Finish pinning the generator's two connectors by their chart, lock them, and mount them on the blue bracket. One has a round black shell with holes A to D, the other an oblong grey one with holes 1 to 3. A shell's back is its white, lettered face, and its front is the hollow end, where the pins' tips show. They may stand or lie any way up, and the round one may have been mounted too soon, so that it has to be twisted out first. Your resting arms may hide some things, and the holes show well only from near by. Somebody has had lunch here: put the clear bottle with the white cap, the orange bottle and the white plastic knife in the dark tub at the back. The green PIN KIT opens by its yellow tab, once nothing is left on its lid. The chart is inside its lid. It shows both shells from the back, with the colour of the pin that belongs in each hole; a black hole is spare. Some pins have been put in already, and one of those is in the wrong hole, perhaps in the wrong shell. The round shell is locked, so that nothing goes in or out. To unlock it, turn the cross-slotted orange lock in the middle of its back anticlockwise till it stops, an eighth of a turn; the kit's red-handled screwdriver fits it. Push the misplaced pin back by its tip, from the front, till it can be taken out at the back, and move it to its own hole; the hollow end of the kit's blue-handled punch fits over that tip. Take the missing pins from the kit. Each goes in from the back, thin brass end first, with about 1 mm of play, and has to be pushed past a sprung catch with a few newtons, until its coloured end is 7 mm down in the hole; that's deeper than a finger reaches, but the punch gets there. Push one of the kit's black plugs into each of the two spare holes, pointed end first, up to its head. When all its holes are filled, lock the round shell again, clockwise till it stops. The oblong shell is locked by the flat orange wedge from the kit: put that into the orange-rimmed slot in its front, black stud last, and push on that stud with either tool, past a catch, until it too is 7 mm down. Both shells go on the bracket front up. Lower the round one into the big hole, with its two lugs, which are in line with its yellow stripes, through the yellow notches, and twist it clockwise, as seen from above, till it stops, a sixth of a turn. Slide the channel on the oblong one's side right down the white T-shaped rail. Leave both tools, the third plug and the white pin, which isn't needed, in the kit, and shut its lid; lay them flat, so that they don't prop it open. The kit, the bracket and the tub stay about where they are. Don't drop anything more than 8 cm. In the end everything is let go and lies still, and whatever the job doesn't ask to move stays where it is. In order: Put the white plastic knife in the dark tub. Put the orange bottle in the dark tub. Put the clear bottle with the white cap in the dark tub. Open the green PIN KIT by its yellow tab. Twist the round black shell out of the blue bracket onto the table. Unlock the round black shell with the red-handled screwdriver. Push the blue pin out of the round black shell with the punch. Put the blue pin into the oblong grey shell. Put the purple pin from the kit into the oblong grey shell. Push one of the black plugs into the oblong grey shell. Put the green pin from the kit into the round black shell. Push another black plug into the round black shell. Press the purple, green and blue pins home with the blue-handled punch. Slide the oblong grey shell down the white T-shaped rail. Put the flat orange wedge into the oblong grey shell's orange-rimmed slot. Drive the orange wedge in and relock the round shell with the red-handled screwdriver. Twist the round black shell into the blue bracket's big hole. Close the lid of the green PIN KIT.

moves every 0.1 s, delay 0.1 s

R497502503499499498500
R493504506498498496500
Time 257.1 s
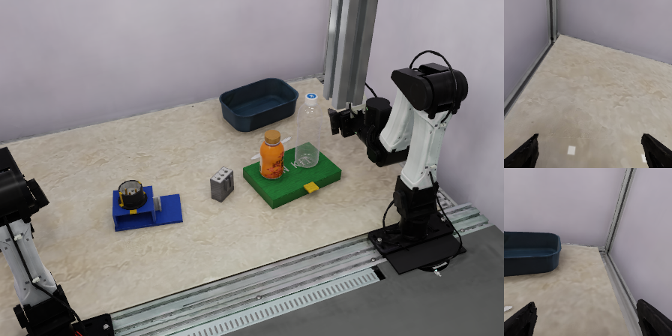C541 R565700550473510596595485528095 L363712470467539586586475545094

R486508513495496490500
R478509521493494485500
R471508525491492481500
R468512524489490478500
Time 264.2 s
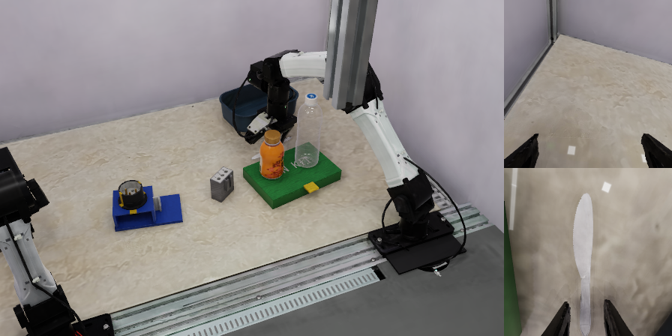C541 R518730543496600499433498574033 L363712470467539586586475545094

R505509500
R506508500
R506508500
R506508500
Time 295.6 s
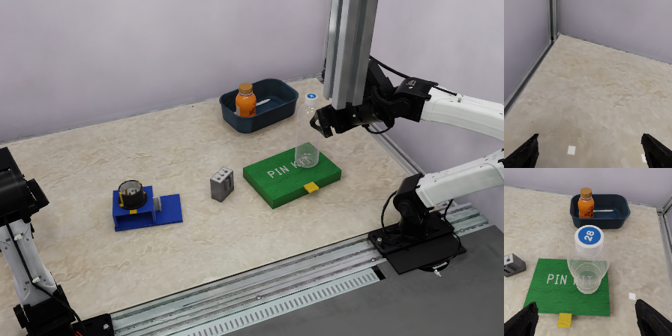C541 R546679504454557568582499557092 L363712470467539586586475545094

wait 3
R499502503
R497504505
R493510512500500501500
R488515518
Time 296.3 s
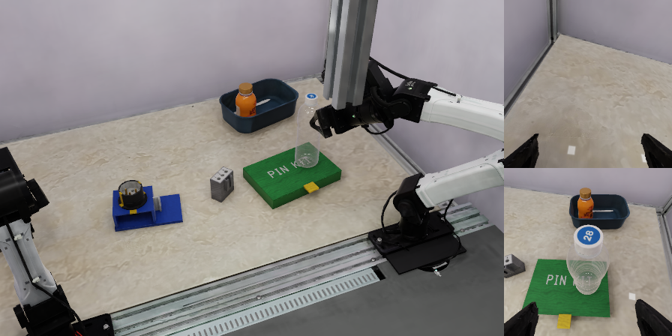C541 R546679504454557568582499557092 L363712470467539586586475545094

R484518523
R481518523
R481511518500496501500
R483507515501496502500
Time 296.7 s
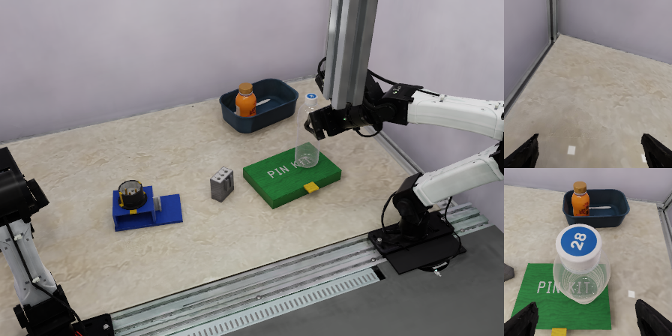C541 R543686510457559568584498554092 L363712470467539586586475545094

R485501513502496503500
R487503513501497502500
R490506511500497501500
R491506509500497501500
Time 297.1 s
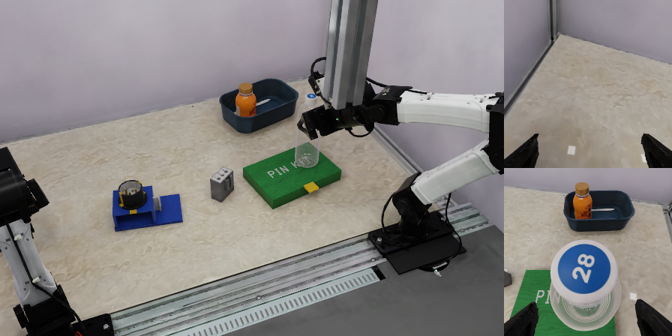C541 R539688514455558569584499555092 L363712470467539586586475545094

R493505508500497501500
R493505508
R494504507
R494504505
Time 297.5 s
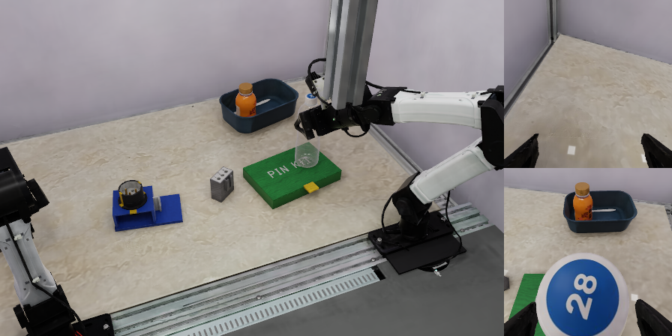C541 R538690517455557568583500555092 L363712470467539586586475545094

R495503504
R496503503
R497503502
R498502502
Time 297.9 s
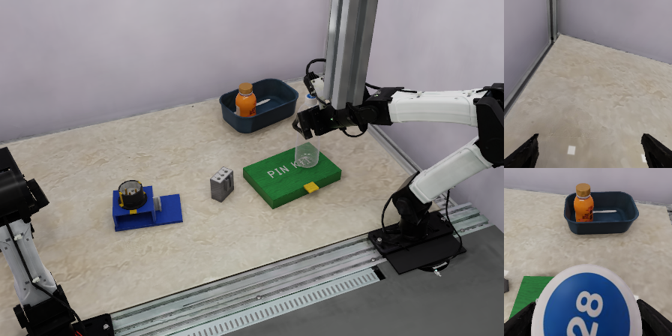C541 R537690517454557568583500555092 L363712470467539586586475545094

R499502502
R499502501
R499502501
hold
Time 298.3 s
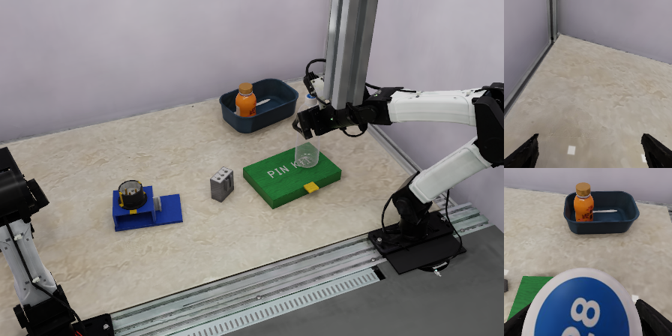C541 R537691518454557568583500556092 L363712470467539586586475545094

hold
R500500500500500500495
R500499500501500500495
R500499500501500500490
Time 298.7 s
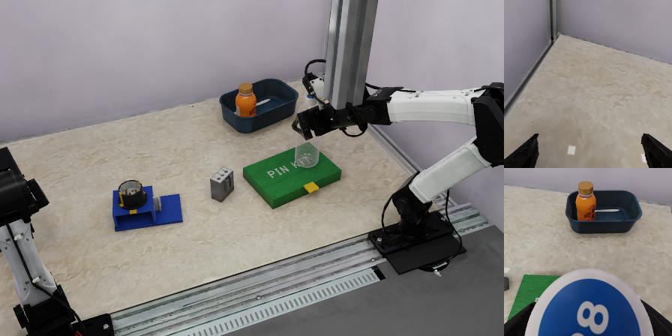C541 R536691518453558567582500557090 L363712470467539586586475545094

R500499500501500500490
R500500500500500500490
R501500500500501500490
R501500500500501500490
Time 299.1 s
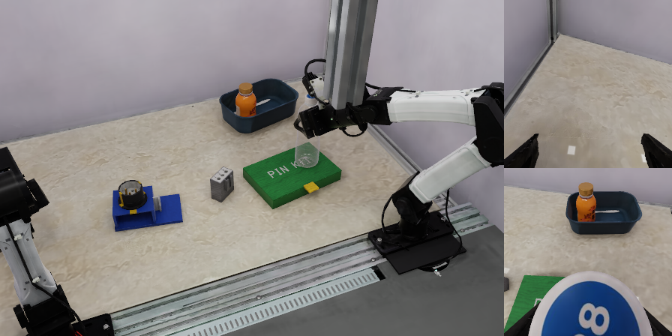C541 R536691518453557567582500557076 L363712470467539586586475545094

R501501500500501500490
R501500500500501500490
R501500500500501500490
R501499501500501500490
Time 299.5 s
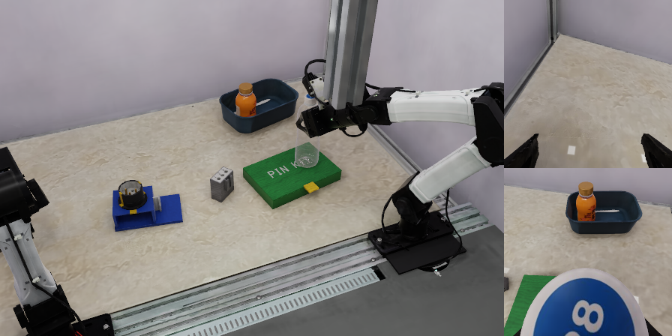C541 R536691518453557567582500557063 L363712470467539586586475545094

R501500501500501500490
R501500501500501500490
R501500500500501500495
R501500500500500500495
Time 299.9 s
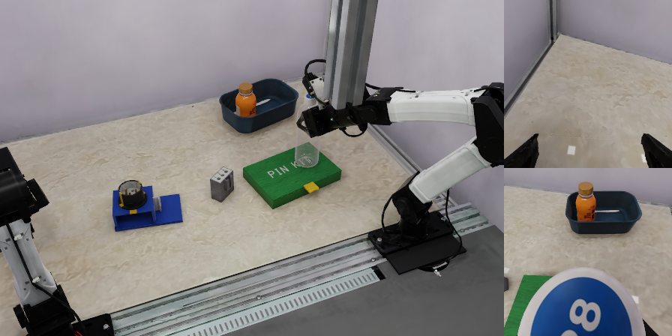C541 R536691518453557567582500557060 L363712470467539586586475545094

R501500500500500500495
R500500500500500500505
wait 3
R500487500
R500474500
R499461501
R498450503
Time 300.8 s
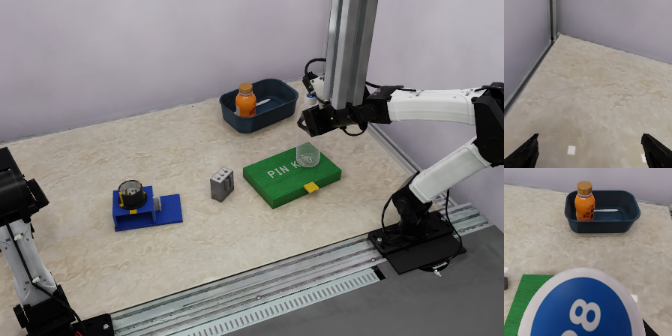C541 R537689518454558567582499557060 L363712470467539586586475545094

R492450513
R488458522499501499500
R483472532498501497500
R481481536497500497500
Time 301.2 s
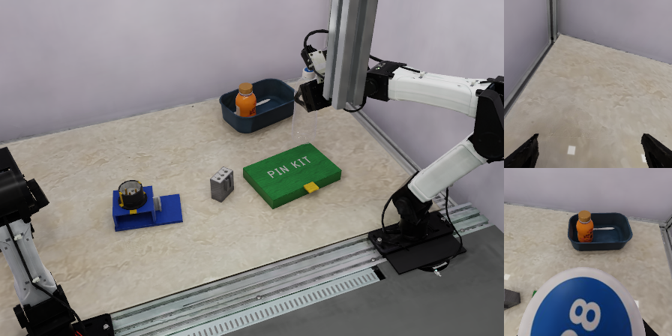C541 R534674523454555570583500555060 L363712470467539586586475545094

R480484535498499498500
R480484536
R479483538
R479484539500497501500
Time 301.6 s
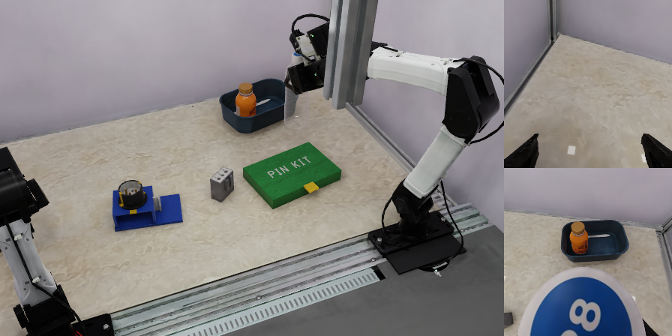C541 R528671535458558570585499552060 L363712470467539586586475545094

R479486542501497501500
R479487542501497501500
R481489542501497501500
R483491544502497501500
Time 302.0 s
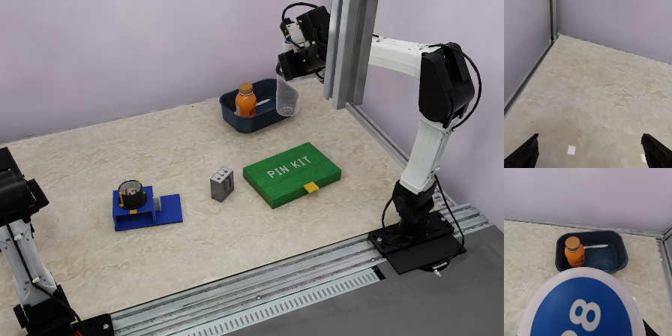C541 R523670549459559570586499551060 L363712470467539586586475545094

R484493544502497501500
R485494545502497501500
R486495546502497502500
R487497546503497502500
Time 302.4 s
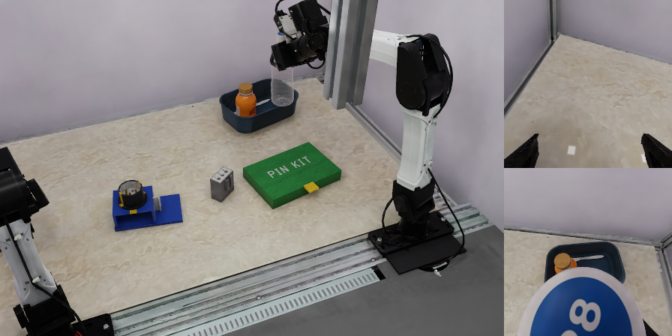C541 R520671563461560570587499549060 L363712470467539586586475545094

R489499545502497502500
R491502545503497502500
R491503545503497502500
R493504541503496502500
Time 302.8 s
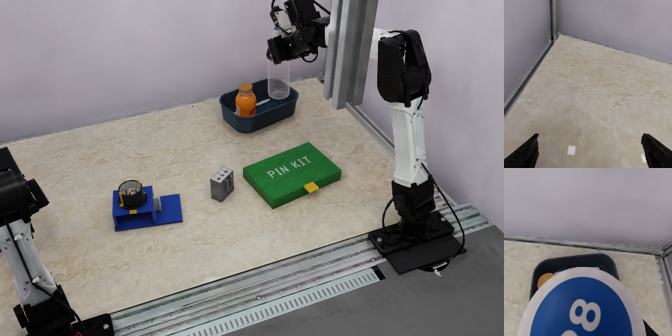C541 R519675577462560571588499548060 L363712470467539586586475545094

R494510538503496502500
R494515535504496503500
R494510524504496503500
R493514517504496503500
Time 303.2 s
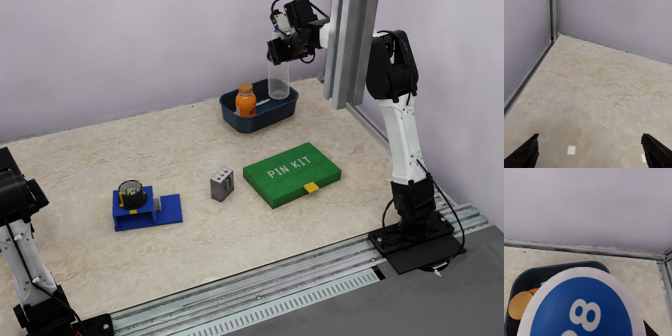C541 R519682587463561570588499547060 L363712470467539586586475545094

R492515511505496503500
R492514508505496503500
R493521505503496502500
R494519505502496502500
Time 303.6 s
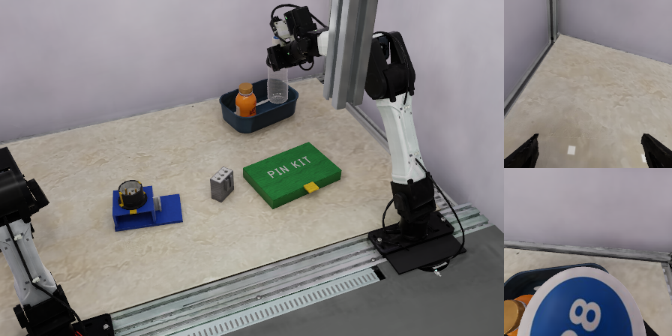C541 R519688590462559571588499547060 L363712470467539586586475545094

R494517505502496502500
R494515504502496501500
R495512504502497501500
R495510503502497501500
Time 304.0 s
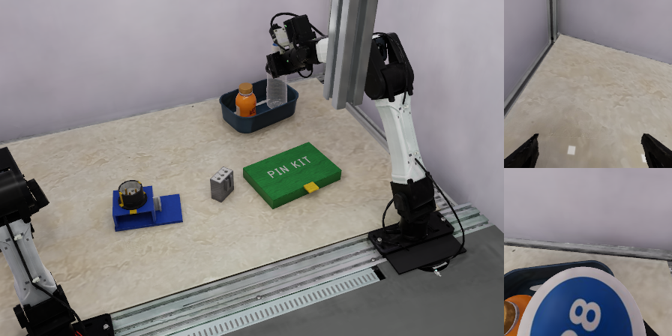C541 R518693590462559572588499548060 L363712470467539586586475545094

R496510503502497501500
R496511503502497501500
R496511503501497501500
R496511502501497501500
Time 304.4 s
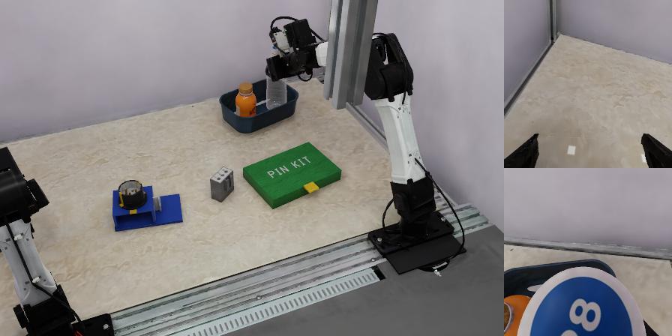C541 R518696591462558572588499548060 L363712470467539586586475545094

R496509502501497501500
R496507502501497501500
R496504502501497501500
R496503502501497501500
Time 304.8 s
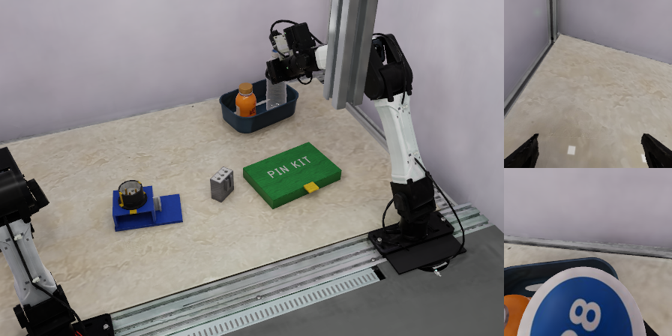C541 R518698591461557572588499548060 L363712470467539586586475545094

R496503502500497500500
R497504501500497500500
R497504501
R498501501
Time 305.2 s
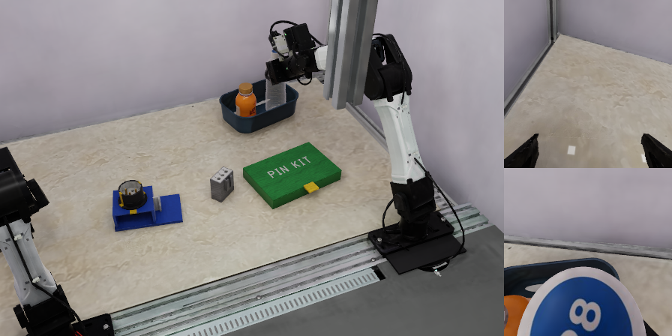C541 R518698591461557572587499549060 L363712470467539586586475545094

hold
hold
hold
hold
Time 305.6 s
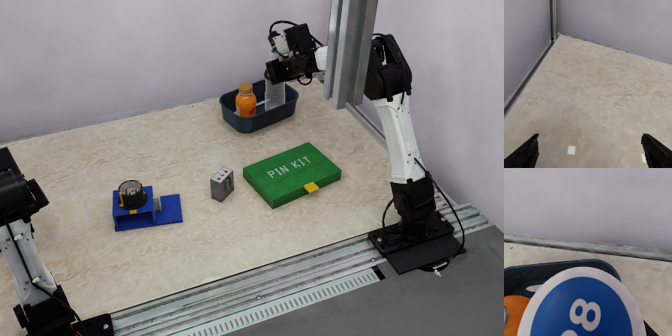C541 R517698591459557572587499550060 L363712470467539586586475545094

R500500500500500500524
R500500500500500500524
R500500500500500500519
hold
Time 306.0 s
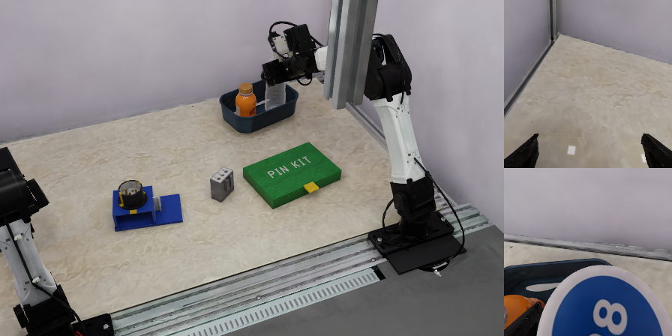C541 R517699591459557571586499550083 L363712470467539586586475545094

R500497500
R500497500
R500497500
R500497500
R500497500
R502495497
R504492493
R510484482
R516476472
R517464462501499500500
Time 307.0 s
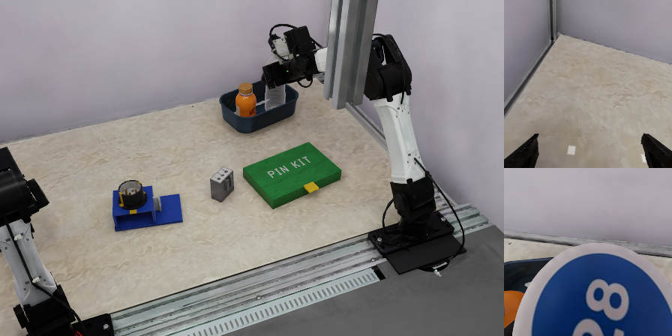C541 R518701589460559570586499550084 L363712470467539586586475545094

R514451459503498501500
R509457468504498501500
R502472463502497498500
R495488458499495494500
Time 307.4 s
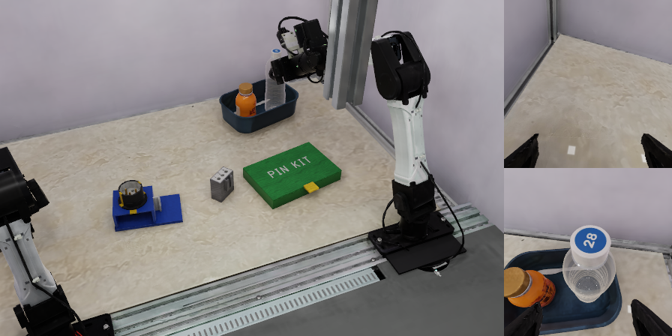C541 R523690580459556572586499550084 L363712470467539586586475545094

R493499457497494493500
R489499452498492491500
R490496452500492490500
R490497449501492489500
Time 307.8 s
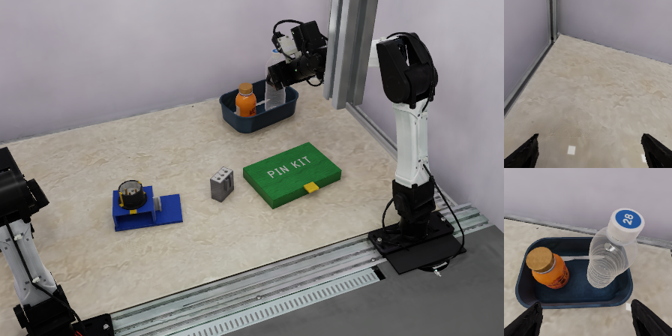C541 R520690569457560567582496557084 L363712470467539586586475545094

R490498447501491488500
R492500446501491487500
R496502447502491486500
R500501462502494489500
